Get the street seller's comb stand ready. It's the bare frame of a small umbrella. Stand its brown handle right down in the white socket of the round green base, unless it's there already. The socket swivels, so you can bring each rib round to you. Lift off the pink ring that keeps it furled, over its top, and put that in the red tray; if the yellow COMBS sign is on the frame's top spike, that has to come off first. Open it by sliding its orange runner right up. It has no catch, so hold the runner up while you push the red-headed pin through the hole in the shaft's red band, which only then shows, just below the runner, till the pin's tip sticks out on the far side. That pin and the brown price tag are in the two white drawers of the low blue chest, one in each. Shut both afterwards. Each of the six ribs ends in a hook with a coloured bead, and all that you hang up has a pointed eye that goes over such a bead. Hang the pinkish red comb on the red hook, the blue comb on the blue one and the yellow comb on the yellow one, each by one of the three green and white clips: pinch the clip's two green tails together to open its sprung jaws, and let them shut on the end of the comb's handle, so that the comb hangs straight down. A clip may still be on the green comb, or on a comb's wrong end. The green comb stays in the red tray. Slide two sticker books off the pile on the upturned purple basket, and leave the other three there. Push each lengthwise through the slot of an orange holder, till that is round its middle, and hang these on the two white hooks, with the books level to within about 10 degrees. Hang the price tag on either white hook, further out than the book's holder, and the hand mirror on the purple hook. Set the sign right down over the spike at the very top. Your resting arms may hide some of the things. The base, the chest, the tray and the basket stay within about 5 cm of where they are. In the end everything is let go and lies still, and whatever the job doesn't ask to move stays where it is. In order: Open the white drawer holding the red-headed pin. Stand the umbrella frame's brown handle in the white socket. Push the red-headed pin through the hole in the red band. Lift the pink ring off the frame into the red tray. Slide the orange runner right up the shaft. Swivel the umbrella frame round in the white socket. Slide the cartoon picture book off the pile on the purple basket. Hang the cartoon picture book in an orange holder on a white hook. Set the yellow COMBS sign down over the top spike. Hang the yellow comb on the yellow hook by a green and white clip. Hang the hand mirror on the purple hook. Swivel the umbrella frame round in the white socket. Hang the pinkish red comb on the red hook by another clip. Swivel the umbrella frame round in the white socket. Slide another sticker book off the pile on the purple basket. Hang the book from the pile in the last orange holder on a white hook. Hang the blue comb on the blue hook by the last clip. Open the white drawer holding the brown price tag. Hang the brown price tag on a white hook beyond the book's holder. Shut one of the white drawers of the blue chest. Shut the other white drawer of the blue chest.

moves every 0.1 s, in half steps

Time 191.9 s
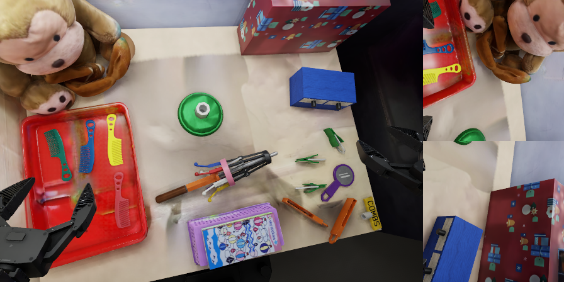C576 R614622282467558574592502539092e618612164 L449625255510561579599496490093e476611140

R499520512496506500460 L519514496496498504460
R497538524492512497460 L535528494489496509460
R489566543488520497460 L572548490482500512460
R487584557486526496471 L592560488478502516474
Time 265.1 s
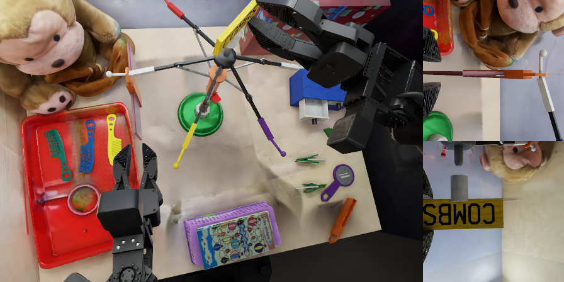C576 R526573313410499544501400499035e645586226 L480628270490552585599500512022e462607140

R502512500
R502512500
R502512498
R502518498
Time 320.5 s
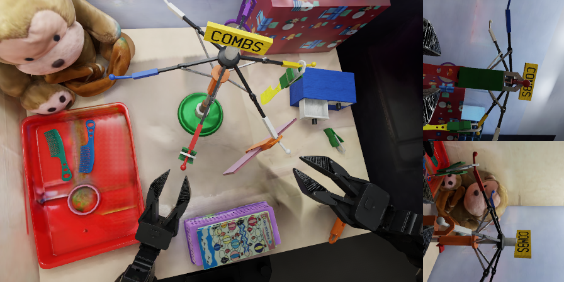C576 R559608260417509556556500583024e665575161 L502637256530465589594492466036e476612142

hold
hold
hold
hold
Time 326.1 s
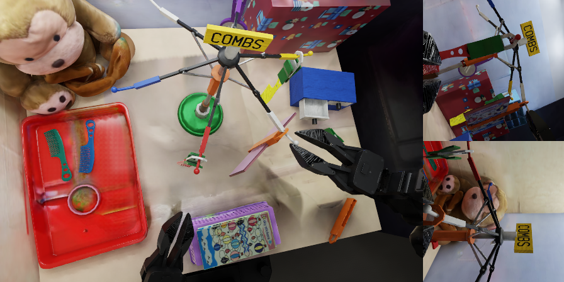C576 R560608274411508545545501589024e664582176 L508642232535479591586545477014e485603123

R553496583502480498500e492520570 L491526443523510577500
R548496588502480498500e481528576 L490528445526520575500e465490490
R539494595502480500500 L490532447527524576500e436480482
R531492598502478500500 L505534442530530574500
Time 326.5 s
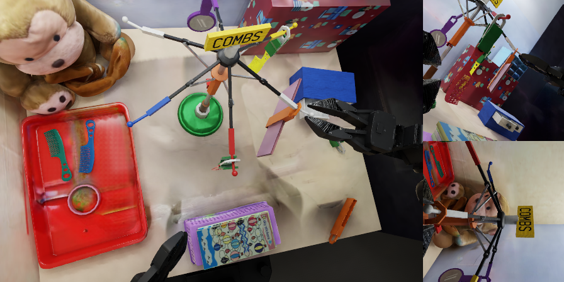C576 R568609290405509529529501596024e661587192 L508650220557489581546586480014e480600120

R521492597502478500500 L526544435530534570500
R515490598504478502500 L532552431532534568500e441460471
R506490587502486502500 L535544440526528551500e451464474
R499490580502494500500 L537536444518524536500
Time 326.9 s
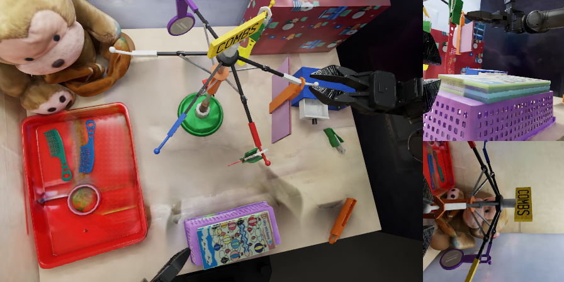C576 R571609306402509516516501599024e650591212 L513660208574503567501600494014e471594115

R497492564 L524516471510512517500
R495494558502498500500 L511502489504504504500
R498494536e468502535 L504498498
R498494516 Le488496501
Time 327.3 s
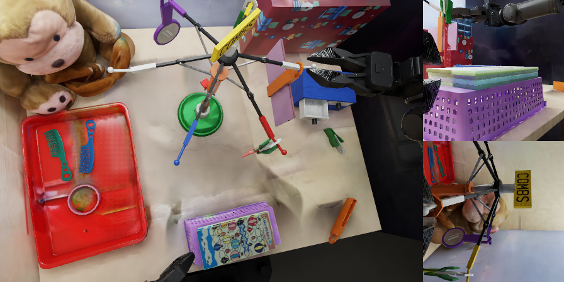C576 R570608315401509514514500599024e643591221 L514661206576505565496600497014e471593114

R502496504 Le488496501
R502498502 L503502494
L502502498
hold
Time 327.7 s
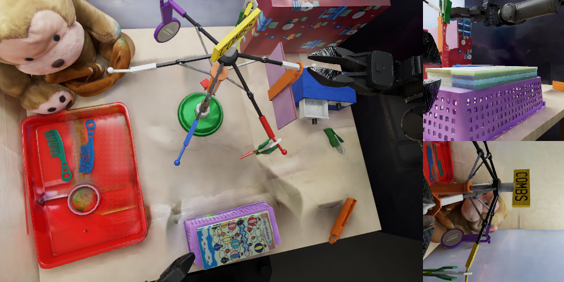C576 R570608315401508514515500599024e643592221 L515661206576505565496600497014e470593114

hold
hold
hold
hold
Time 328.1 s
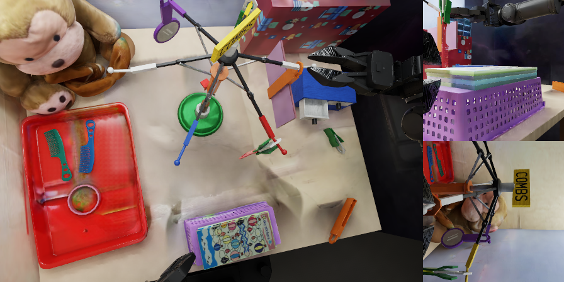C576 R570608315401508515515500599024e643592221 L515661206576505565496600497014e469593114

hold
hold
hold
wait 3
R524500499
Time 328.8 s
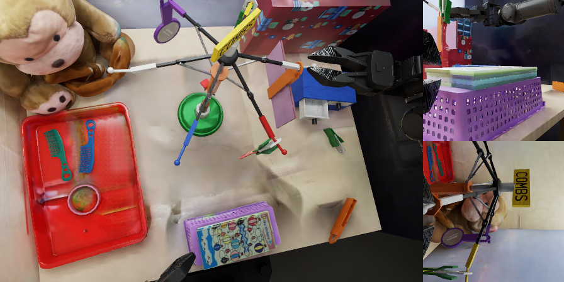C576 R571608315401508514514500599024e644591220 L515661206576505565496600497014e469593114

R546500499
R559508479498500496476
R555518456497500492476
R527534423495500487484
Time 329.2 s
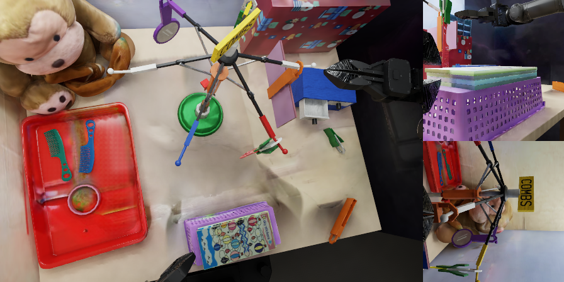C576 R581610310402513515515500599000e650589215 L515661206576505565496600497014e469593114

R499546401496502483500
R485552386494500481500
R487550384494498479500e551476405
R489548384494498479500e545472411
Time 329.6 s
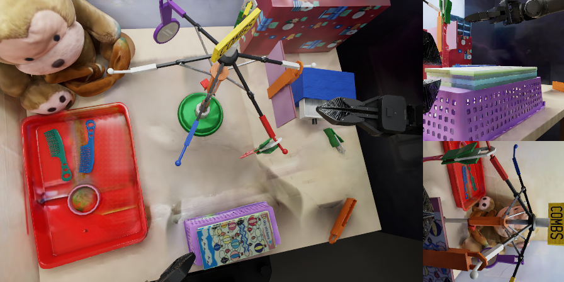C576 R579619290405526516517500599000e662584198 L515661206576505565496600497014e469593114

R489548386494502481500
R489550386494502481500
R487550384494500481500
R489548384494500481500
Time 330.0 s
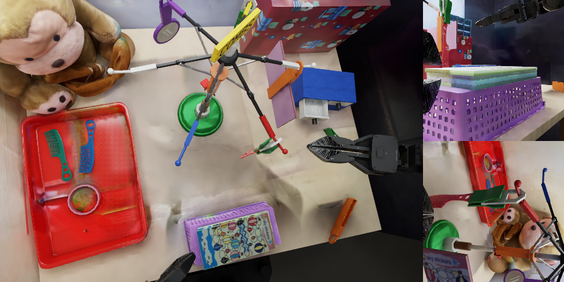C576 R577628269410539518519500598000e669575183 L515661206576505565496600497014e469593114

R489546384494500481500
R487546384492500481500
R487546386492500481500e497478421
R487544386494502481500e490482416
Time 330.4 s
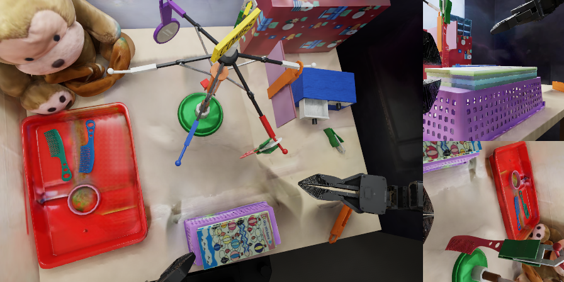C576 R575637248417553517520500598000e671568169 L515661206576505565496600497014e469593114

R487540390496504483500
R487540388494502483500
R487542388492502483500
R483552401494500485500
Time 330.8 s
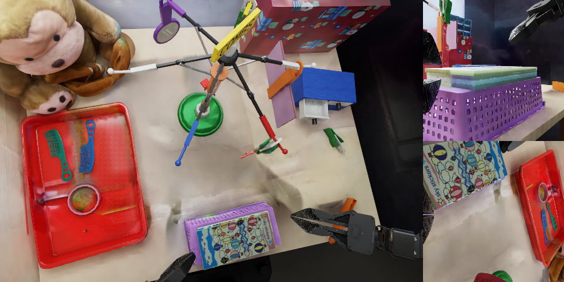C576 R574646228425564518522499598000e669563157 L515661206576505565496600497014e469593114

R482562415493500489500
R484562448494500495500e489520491
R487558474e486536498
R493532495
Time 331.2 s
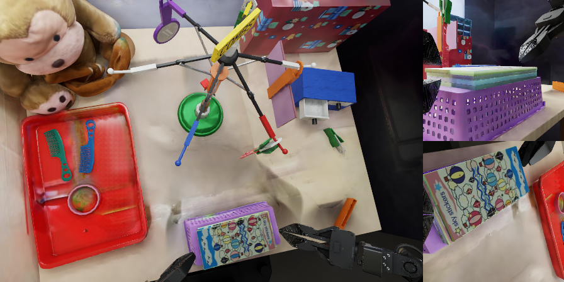C576 R571658219428567516522500598000e668566155 L515661206576505565496600497014e469593114

R496510500
hold
hold
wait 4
R496504498 L502500502500500498500
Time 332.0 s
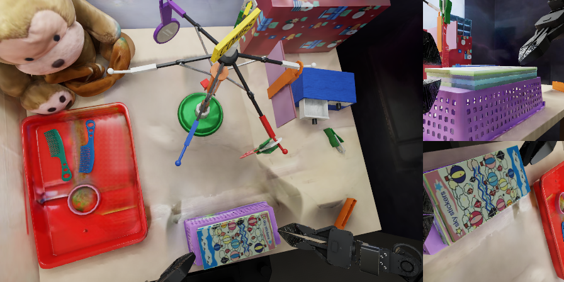C576 R571659219427567516522500598000e667567156 L515661206576505565496600497014e469593114

R496506498 L506500505502500496500
R496508500 L509500507505500494500
R496508502 L511502507505500494500
R496508500 L509502507
